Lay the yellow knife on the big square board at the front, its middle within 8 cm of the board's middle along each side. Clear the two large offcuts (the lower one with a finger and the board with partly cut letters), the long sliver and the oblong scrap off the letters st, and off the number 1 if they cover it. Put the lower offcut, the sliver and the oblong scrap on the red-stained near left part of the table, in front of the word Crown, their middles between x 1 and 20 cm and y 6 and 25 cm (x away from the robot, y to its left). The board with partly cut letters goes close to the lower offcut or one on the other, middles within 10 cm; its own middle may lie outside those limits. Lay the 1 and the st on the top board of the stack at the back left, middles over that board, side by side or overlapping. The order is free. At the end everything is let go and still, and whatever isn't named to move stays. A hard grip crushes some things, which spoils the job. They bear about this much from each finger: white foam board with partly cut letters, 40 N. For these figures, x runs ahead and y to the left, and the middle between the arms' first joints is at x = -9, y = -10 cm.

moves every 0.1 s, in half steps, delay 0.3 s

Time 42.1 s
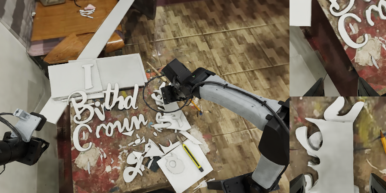C565 R528681333489595529597504524073 L416651276509594534595502468039

L523506485502508492500
L523506487502506492500
L523506487502506492500
L517504489501504494500
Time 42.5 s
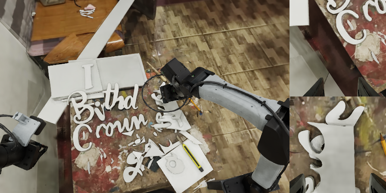C565 R528681334489595531597504523073 L416650275510594533593503464039

L510502494
L506502497
L503502499
hold
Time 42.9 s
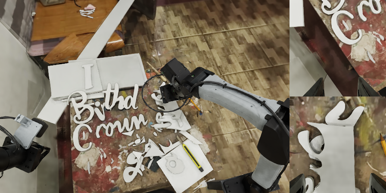C565 R528681334489595531597504523073 L418651274513593534593500462039

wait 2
R497512510
R494522520502500496500
R492544537502498492500
R493560548503498490500
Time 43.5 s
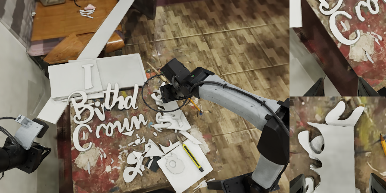C565 R527681335489594531597504523073 L419651273514593534592500462039

R498564544503498490500
R506560532502498492500
R511546522501498494500
R514536516
